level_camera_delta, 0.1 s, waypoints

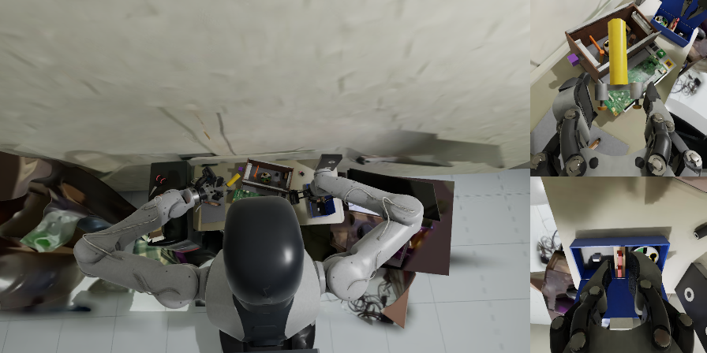R 203 1211 283, -11 99 -3, -15 1 99, 20. L -199 1098 308, 77 48 43, 58 -23 -78, 58. Camera 1280, -1 95 31, 100 2 0

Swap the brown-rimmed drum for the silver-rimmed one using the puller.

R480480500501501498506 L508504493503502496460
